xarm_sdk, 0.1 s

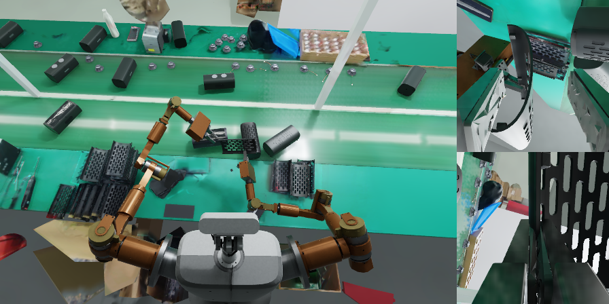R 513 -83 208, 99 10 11, -13 31 94, 0. L 592 86 231, -37 -73 -57, 92 -23 -31, 32. Camera -94 -7 1410, 46 1 -89, 0 -100 -1
right.set_servo_cartesian([513.3, -83.0, 207.8, 83.4, 18.8, 93.7])
right.set_gripper_position(0)
left.set_servo_cartesian([592.1, 86.2, 230.5, -151.8, 49.4, 98.1])
left.set_gripper_position(327)

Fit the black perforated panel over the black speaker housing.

right.set_servo_cartesian([513.3, -83.1, 207.6, 83.4, 18.8, 93.7])
left.set_servo_cartesian([591.9, 86.4, 230.8, -152.0, 49.5, 97.9])
left.set_gripper_position(322)
